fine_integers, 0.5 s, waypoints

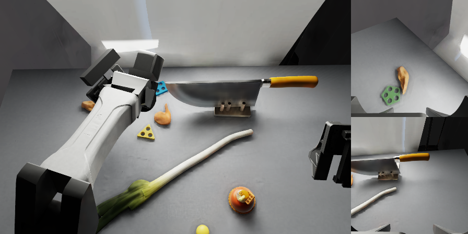R 341 -248 249, 77 1 -63, 1 -100 -1, 72. L 527 213 99, 45 66 -60, 84 -54 5, 54. Camera 142 32 736, 49 2 -87, 5 -100 0
34087,-24796,24851,-28260,17,-13385,7236,52700,21270,9873,-21846,-12311,-11238,5418

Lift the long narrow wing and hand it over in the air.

34086,-24796,24848,-28260,18,-13384,7236,53131,22295,6555,-20433,-13179,-10226,5411
